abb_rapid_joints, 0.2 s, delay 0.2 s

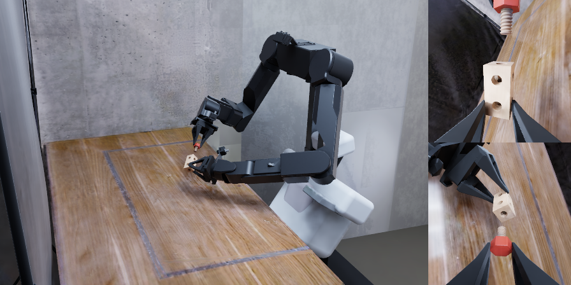R joints -23 19 27 -105 -15 47 57, 427 -42 157, 51 54 -67, 85 -23 47, 25. L joints 24 -30 -52 83 -21 2 12, 479 53 101, 66 -75 -7, -45 -31 -84, 32. Camera 999 1681 824, -33 -88 -34, -94 35 0
T_ROB_R: MoveAbsJ [-22.9,19.2,26.8,-104.9,-15.1,47.2,57.2], vmax, fine, tool0;
T_ROB_R: g_MoveTo 24.7;
T_ROB_L: MoveAbsJ [23.6,-29.6,-52.4,82.6,-20.6,2.0,12.0], vmax, fine, tool0;
T_ROB_L: g_MoveTo 31.5;

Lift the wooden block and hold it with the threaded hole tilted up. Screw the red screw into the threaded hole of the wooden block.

T_ROB_R: MoveAbsJ [-23.3,18.1,27.4,-103.9,-13.2,47.2,55.7], vmax, fine, tool0;
T_ROB_R: g_MoveTo 0.0;
T_ROB_L: MoveAbsJ [23.1,-29.3,-52.0,83.8,-20.7,3.0,11.9], vmax, fine, tool0;
T_ROB_L: g_MoveTo 0.1;
